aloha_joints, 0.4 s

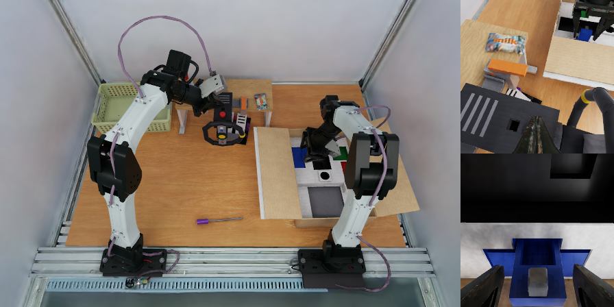R joints -1 112 82 -62 -19 87, 356 -256 66, -3 32 -95, -100 -3 2, 54. L joints -19 114 111 -53 41 43, 426 38 250, 18 -76 -62, -97 -24 1, 0. Camera -167 3 961, 50 0 -86, 0 -100 0
[-0.335, 1.994, 1.942, -0.916, 0.723, 0.757, 0.00, -0.018, 1.956, 1.434, -1.081, -0.327, 1.519, 0.59]

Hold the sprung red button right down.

[-0.335, 1.994, 1.941, -0.916, 0.723, 0.757, 0.00, -0.016, 1.899, 1.672, -1.351, -0.307, 1.509, 0.60]
